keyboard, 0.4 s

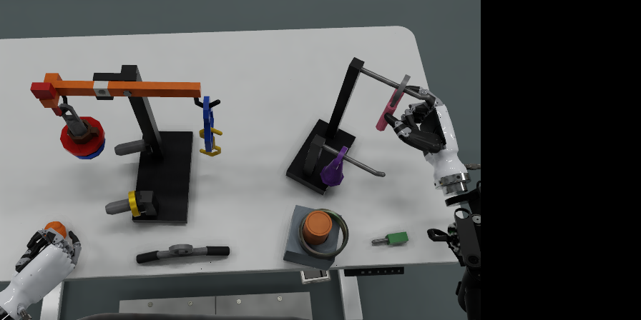R 273 676 438, -71 -58 40, 51 -2 86, 57, tips -68 104 189, -74 181 204, -73 119 151, -92 124 140, -112 128 130. L -361 856 241, -22 69 69, 94 -3 33, 60, tips 48 101 185, 50 194 194, 53 127 144, 74 131 135, 95 135 126. Camera 894, 0 90 44, 100 0 0

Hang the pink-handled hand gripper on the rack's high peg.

R> a18 f1 w11 x46 L> x3
